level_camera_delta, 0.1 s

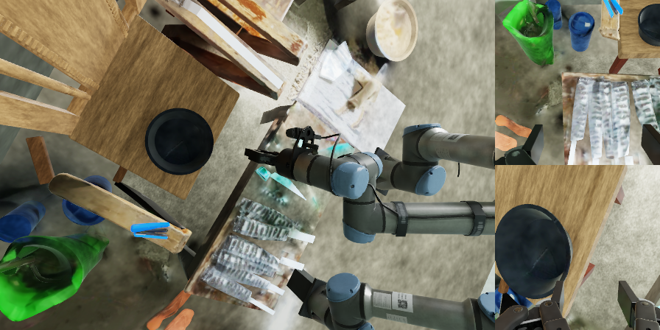R 327 708 -82, -31 94 12, 93 33 -14, 52. L 339 423 -598, -40 88 26, 51 -2 86, 87. Camera 1313, 39 91 -15, 92 -39 0

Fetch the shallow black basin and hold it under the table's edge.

R448553486491517502501
